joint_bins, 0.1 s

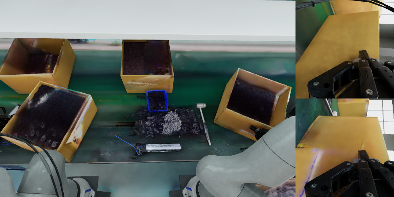R joints -43 37 -38 -130 70 70 -78, 283 -589 126, 76 63 -13, 11 8 99, 0. L joints 86 27 -14 -126 -59 98 -116, 346 626 142, 73 -63 -26, 19 -18 96, 0. Camera -8 -11 942, 50 -4 -87, -2 -100 3

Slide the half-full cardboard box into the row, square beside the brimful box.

128 128 128 129 128 128 129 1 128 126 128 126 128 128 129 0
